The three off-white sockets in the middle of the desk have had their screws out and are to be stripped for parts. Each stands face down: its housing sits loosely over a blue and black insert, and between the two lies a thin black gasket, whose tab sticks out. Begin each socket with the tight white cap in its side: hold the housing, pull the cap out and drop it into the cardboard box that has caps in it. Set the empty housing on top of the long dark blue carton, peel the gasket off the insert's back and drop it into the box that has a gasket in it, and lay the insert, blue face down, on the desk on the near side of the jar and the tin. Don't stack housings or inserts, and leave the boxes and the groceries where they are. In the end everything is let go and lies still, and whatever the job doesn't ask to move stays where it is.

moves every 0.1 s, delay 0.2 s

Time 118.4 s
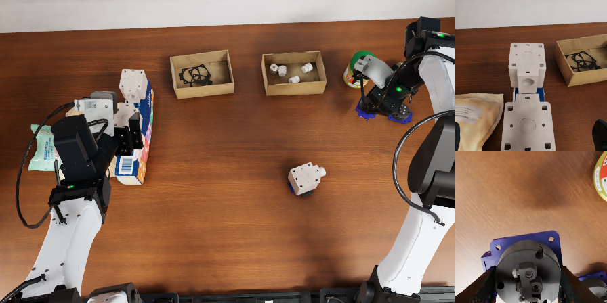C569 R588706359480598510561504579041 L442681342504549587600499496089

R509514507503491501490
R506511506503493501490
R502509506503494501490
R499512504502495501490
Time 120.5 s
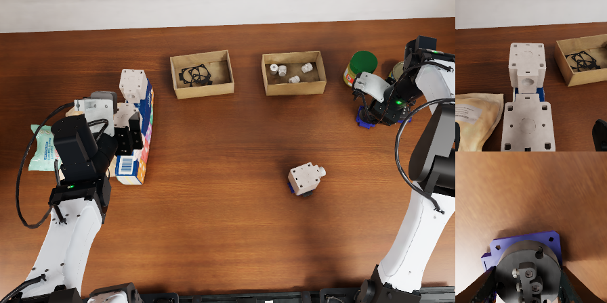C569 R591722361478597509548503588041 L442681342504549587600499496089

R501500500500500500529
R500500500500500500529
R500500500500500500518
hold
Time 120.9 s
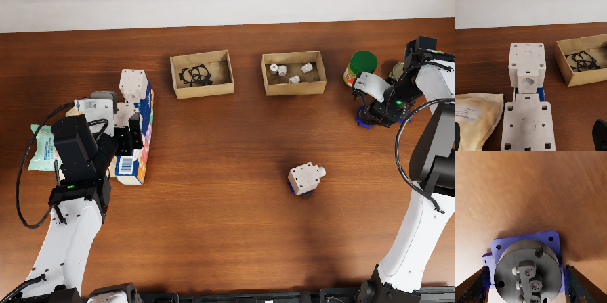C569 R591722361477597509548503588069 L442681342504549587600499496089

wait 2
R501487505503500499500 L514500496500503500500
R502475511506500499500 L529501491501507500500
R502474511506500498500 L526500492501506500500
R501465510506497500500 L529498492501507500500
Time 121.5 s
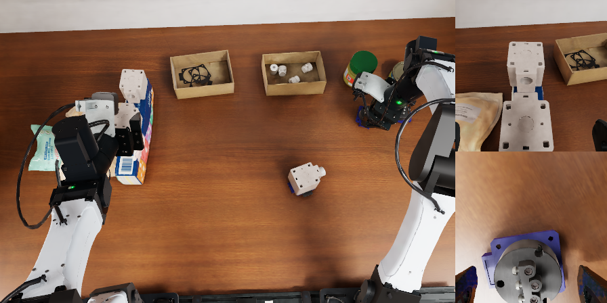C569 R591722361477597509548503588069 L446682340507550587600499493089

R499456507505493501500 L533498491501509500500
R498450507506490502500 L541499488501511500500
R500458509508492501500 L528499491501507499500
R497460504507490502500 L528500491501507499500
